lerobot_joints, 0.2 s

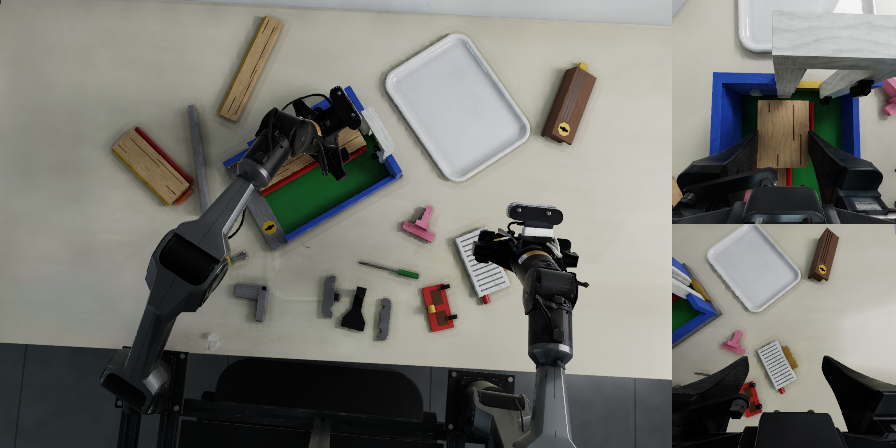R joints -4 73 -47 2 45 -3, 285 -320 164, 43 -1 -90, -4 -100 -1, 99. L joints -28 136 -113 -17 55 35, 460 1 64, 20 -33 -92, -83 -56 2, 64. Camera 127 -26 1315, 14 1 -99, 7 -100 0
{"right_j1.pos": -4.4, "right_j2.pos": 73.0, "right_j3.pos": -47.0, "right_j4.pos": 1.6, "right_j5.pos": 45.3, "right_j6.pos": -2.9, "right_grip.pos": 99, "left_j1.pos": -27.7, "left_j2.pos": 136.2, "left_j3.pos": -113.0, "left_j4.pos": -16.8, "left_j5.pos": 54.5, "left_j6.pos": 34.9, "left_grip.pos": 64}

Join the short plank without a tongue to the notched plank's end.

{"right_j1.pos": -4.1, "right_j2.pos": 73.7, "right_j3.pos": -46.6, "right_j4.pos": 1.6, "right_j5.pos": 46.3, "right_j6.pos": -3.5, "right_grip.pos": 100, "left_j1.pos": -27.7, "left_j2.pos": 135.9, "left_j3.pos": -113.0, "left_j4.pos": -16.4, "left_j5.pos": 53.8, "left_j6.pos": 34.5, "left_grip.pos": 23}
